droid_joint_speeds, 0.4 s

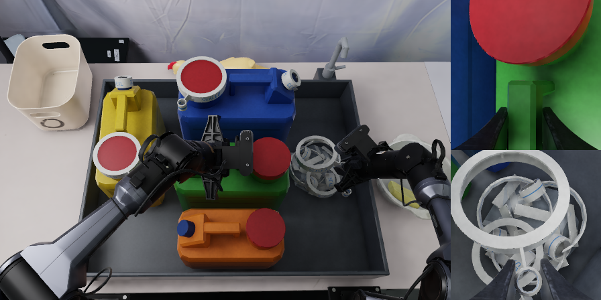R joints -11 88 -51 30 47 -71, 319 -280 137, 34 29 -89, 64 -77 0, 18. L joints -42 94 -81 -3 52 55, 303 5 239, 37 -37 -85, -91 4 -41, 26. Camera 2 23 920, 42 -2 -91, -2 -100 1

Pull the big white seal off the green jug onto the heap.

[0.03, 0.14, 0.04, 0.03, -0.14, -0.07, 1.00, 0.00, 0.00, 0.00, 0.00, 0.00, 0.00, 1.00]
